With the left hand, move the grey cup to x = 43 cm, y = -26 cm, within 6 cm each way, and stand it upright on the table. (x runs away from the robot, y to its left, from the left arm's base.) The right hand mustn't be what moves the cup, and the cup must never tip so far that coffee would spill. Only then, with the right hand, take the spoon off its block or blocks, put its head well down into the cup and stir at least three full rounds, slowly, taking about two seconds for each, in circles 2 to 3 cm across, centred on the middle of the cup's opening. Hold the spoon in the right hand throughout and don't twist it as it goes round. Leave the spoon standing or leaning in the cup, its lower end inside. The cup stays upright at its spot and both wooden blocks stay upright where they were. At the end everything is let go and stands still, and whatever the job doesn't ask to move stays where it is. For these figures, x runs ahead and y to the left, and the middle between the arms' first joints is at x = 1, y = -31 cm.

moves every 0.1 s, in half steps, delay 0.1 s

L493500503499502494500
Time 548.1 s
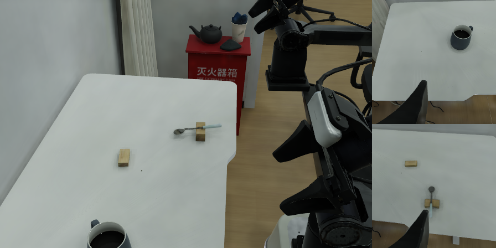C537 R544603497424565498498501600100 L533601346423563506510502600100

L485502503498504487500
L464506510495508473500
L444504516493512462500
L419508522490514455500
L404510527490516454500
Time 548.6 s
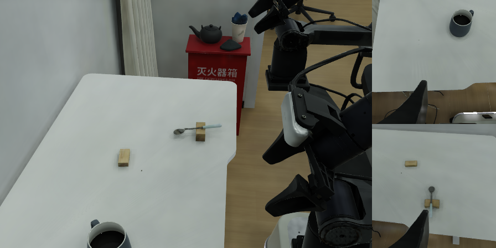C537 R544603497424565498498501600100 L528603347437577506514504599100

L388522535492516454500
L379530539492516456500
L371544540493516462500
L366556543494516466500
L366568545495516473500
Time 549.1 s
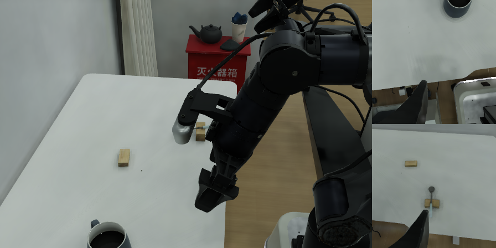C537 R544603497424565498498501600100 L505610353468595505526504597100

L368576547496514477500
L376588547497512481500
L380594547499512486500
L390604547498512487500
L396610546500512490500
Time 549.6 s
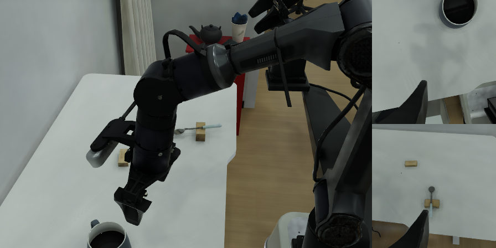C537 R544603497424565498498501600100 L480628361487599502535503594100

L407616544499512492500
L413620543501512492500
L428610540501510494500
L441598534501508496500
L461570525
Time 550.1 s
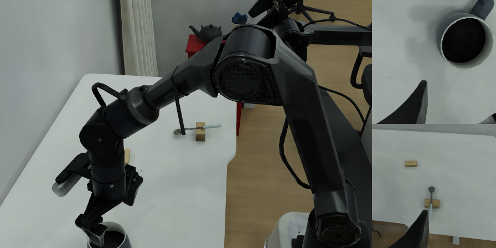C537 R544603497424565498498501600100 L463653368495600501542501591100

L474548520
L485524514
L490510510
L492502509
L494500509
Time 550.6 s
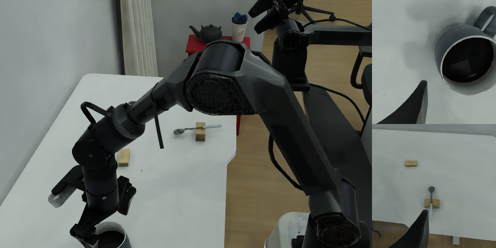C537 R544603497424565498498501600100 L459661370496600501544501590100

L497500508
L499500506
hold
hold
hold
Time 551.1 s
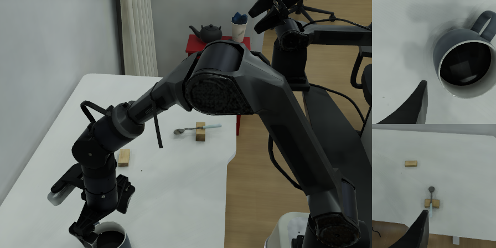C537 R544603497424565498498501600100 L459661371495600502544500590100

hold
L498512502
L495524505
L495542503
L498554502
L498554500
L500548500
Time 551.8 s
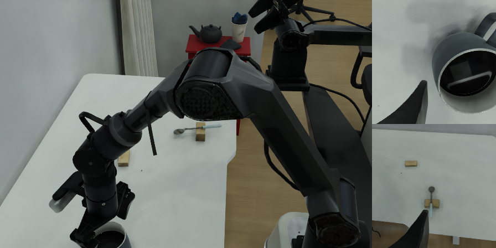C537 R544603497424565498498501600100 L458667372495600502544500590100

L502536498
L504526499
L507514497500500498468
L507508497500500498468
L507504497500500498481
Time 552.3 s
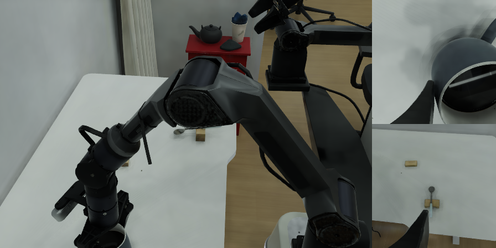C537 R544603497424565498498501600100 L457674372495600502544500590086

L507504497500500498482
L507504497500500498482
L507504497500500498482
L507494497
L507482497
L507460497
L505436497
L502430498
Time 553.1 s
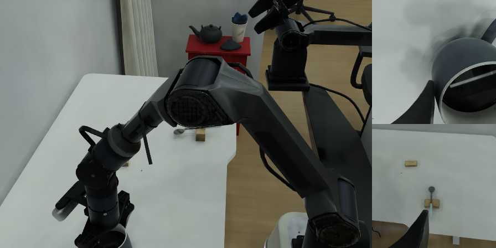C537 R544603497424565498498501600100 L458673372496600503545500589086

L494424499
L477430502500498510490
L469438505502498513490
L469446505502498513490
L469450505502500513490
